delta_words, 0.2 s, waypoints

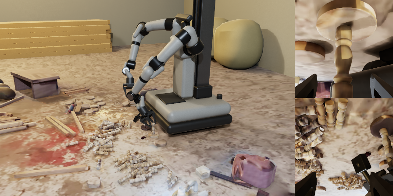R -124 689 1918, 1 89 -46, 100 0 3, 54. L 34 807 1696, 55 77 -32, 50 0 86, 55. Camera 890, 0 34 94, 100 0 0

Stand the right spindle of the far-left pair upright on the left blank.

R left 2 up 2 near 2 tipaway 0 open 1 L left 7 up 11 away 5 tipaway 0 open 1
